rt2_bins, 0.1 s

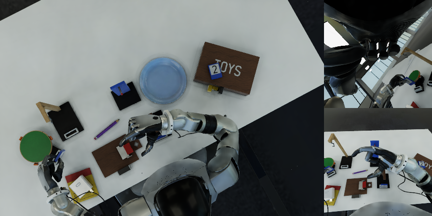R 173 73 280, -62 78 -11, -66 -59 -46, 66, tips -12 -53 139, -14 -134 135, 5 -76 88, 19 -80 86, 30 -85 75. L 245 338 110, 55 -68 -48, 80 58 11, 7, tips 1 84 131, -2 105 131, 7 79 84, 22 81 85, 36 82 77. Camera 183 -22 1339, 6 -3 -100, -40 -92 0

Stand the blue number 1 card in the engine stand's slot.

0 128 128 128 128 128 128 43 128 128 128 128 128 128 128 128 128 128 128 128 128 128 128 127 131 125 128 129 130 255 128 128 128 128 128 128 128 128 128 128 128 128 128 128 128
